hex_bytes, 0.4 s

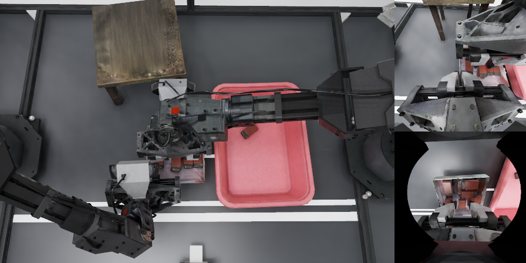R -43 732 164, 1 99 -11, 100 -1 4, 34. L -110 741 140, -4 66 75, 100 0 5, 2. Camera 795, 1 96 29, 100 -1 0

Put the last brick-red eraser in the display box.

8508966328138138D5909803803805801800809FFF
